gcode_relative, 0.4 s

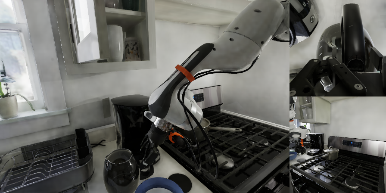R 503 444 102, 20 51 -84, -93 37 0, 59. Camera 49 671 494, 84 -49 -22, -51 -86 -5

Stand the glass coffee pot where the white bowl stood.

G91 G1 X-15.2 Y-26.5 Z47.5 A0.0 B0.0 C0.0 S60.0
